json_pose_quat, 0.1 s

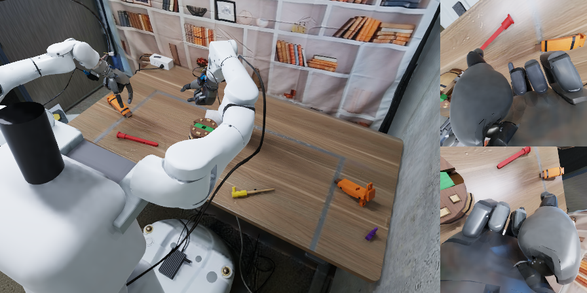R 587 148 212, -42 81 -41, -27 32 91, 48, tips -66 -135 233, -63 -195 232, -28 -136 138, -7 -141 132, 7 -152 120. L 443 382 187, -42 -13 -90, 84 33 -43, 63, tips -74 130 222, -74 207 222, -32 148 126, -15 158 120, 5 162 111. Camera -231 -439 965, 60 31 -73, 46 -89 0
{"right": {"position": [0.587, 0.148, 0.212], "rotation": [0.103, 0.234, -0.806, -0.534], "gripper": 0.048, "thumb": [-0.066, -0.135, 0.233], "index": [-0.063, -0.195, 0.232], "middle": [-0.028, -0.136, 0.138], "ring": [-0.007, -0.141, 0.132], "little": [0.007, -0.152, 0.120]}, "left": {"position": [0.443, 0.382, 0.187], "rotation": [0.138, -0.553, -0.803, 0.175], "gripper": 0.063, "thumb": [-0.074, 0.130, 0.222], "index": [-0.074, 0.207, 0.222], "middle": [-0.032, 0.148, 0.126], "ring": [-0.015, 0.158, 0.120], "little": [0.005, 0.162, 0.111]}}

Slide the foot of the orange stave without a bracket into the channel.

{"right": {"gripper": 0.050, "thumb": [-0.065, -0.136, 0.233]}, "left": {"position": [0.450, 0.412, 0.179], "rotation": [0.148, -0.593, -0.783, 0.112], "gripper": 0.066, "thumb": [-0.073, 0.131, 0.222], "index": [-0.074, 0.206, 0.222]}}
